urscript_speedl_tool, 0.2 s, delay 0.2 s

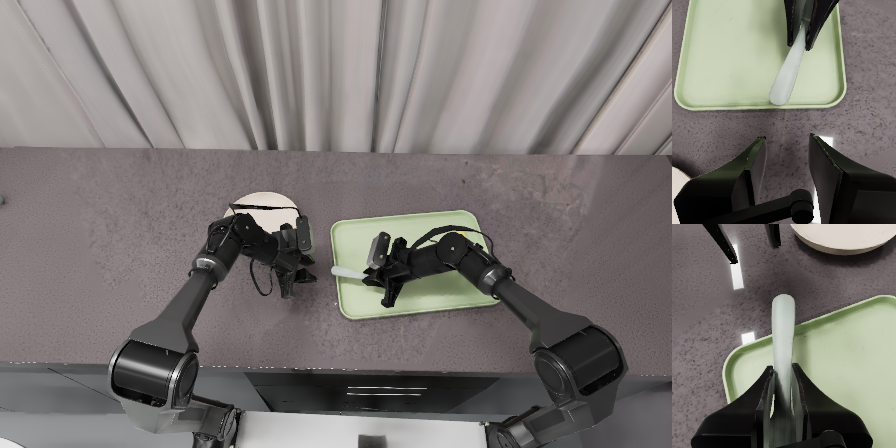R 72 802 408, -68 72 15, 25 3 97, 14. L -61 780 411, 53 84 11, 10 7 -99, 36. Camera 878, 0 83 56, 100 0 0

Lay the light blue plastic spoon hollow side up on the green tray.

speedl(in_tool([0.011, 0.020, 0.024, -0.49, -0.01, 0.50]), a=5) # right
rq_move(230) # right
speedl(in_tool([-0.048, -0.024, -0.006, 0.32, -0.36, 0.15]), a=5) # left
rq_move(162) # left
